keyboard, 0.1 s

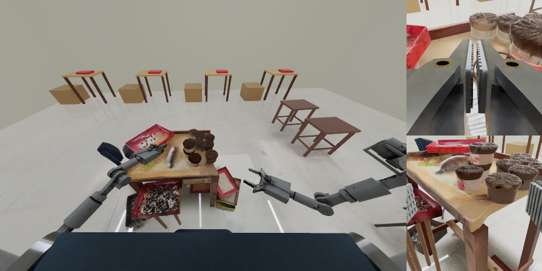R 246 586 338, -81 14 57, 57 0 82, 78. L -270 576 553, 42 33 85, 90 -1 -44, 2. Base. Camera 745, 0 66 75, 100 0 0

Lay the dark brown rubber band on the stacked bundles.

R> z2 L> f1 x2 B 0 0 -0.1
